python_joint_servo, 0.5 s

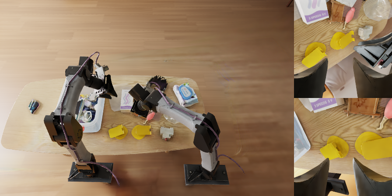R joints 53 113 103 -52 7 70, 280 77 154, 37 29 -88, -24 -89 -40, 39. L joints 0 102 102 -74 37 -5, 343 204 229, 22 -61 -77, -9 -79 60, 43. Camera -129 11 961, 53 1 -85, 2 -100 0
right.servo_j([0.920, 1.968, 1.790, -0.911, 0.121, 1.214])
right.gripper.move(0.039)
left.servo_j([0.000, 1.779, 1.778, -1.287, 0.649, -0.086])
left.gripper.move(0.043)

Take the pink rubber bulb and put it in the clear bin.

right.servo_j([0.903, 2.099, 1.863, -1.092, 0.272, 1.300])
right.gripper.move(0.040)
left.gripper.move(0.042)
